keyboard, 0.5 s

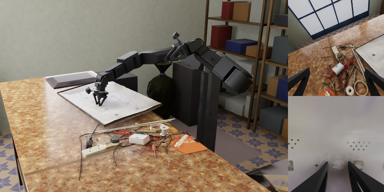R -297 719 1825, -16 98 -12, -62 0 79, 35. L 131 348 1519, -86 38 -34, -22 31 92, 99. Camera 767, 0 34 94, 100 0 0

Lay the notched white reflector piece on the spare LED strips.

R> f1 s1 x15 L> x1
